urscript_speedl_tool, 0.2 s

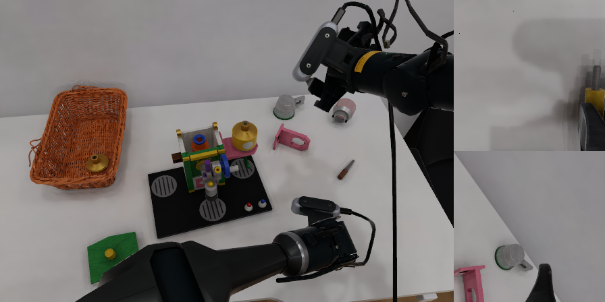R 164 364 469, -27 52 81, 45 -67 59, 59. L 172 677 233, 7 97 25, 98 -1 -22, 11. Camera 695, 0 80 60, 100 0 0

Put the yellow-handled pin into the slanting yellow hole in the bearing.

speedl(in_tool([0.000, 0.000, 0.000, 0.00, 0.00, 0.00]), a=5) # right
rq_move(107) # right
speedl(in_tool([0.026, -0.002, -0.101, -0.02, -0.02, 0.01]), a=5) # left
rq_move(255) # left
